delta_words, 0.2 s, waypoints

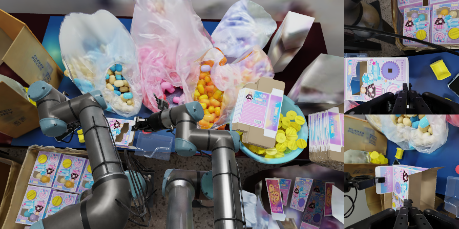R -162 985 336, -80 60 -2, 59 80 -8, 1. L -368 1022 368, 27 96 -4, -95 27 16, 2. Camera 1209, 0 93 38, 100 0 0

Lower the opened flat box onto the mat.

R left 9 down 20 near 7 cw 1 tipleft 3 close 1 L left 8 down 7 near 5 tipleft 3 close 2
